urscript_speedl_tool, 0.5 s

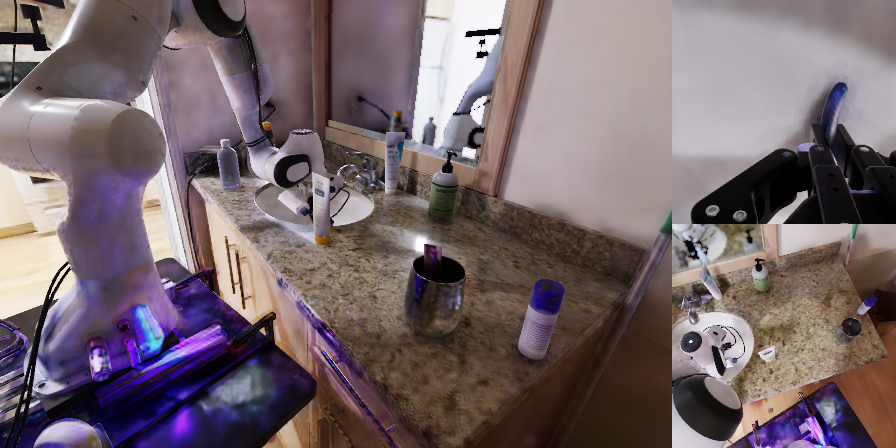R -36 512 944, 15 99 9, -52 0 86, 12. Camera 387, 0 44 90, 100 -1 0

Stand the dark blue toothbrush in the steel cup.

speedl(in_tool([0.001, -0.043, -0.141, -0.02, 0.07, -0.09]), a=5)
rq_move(255)
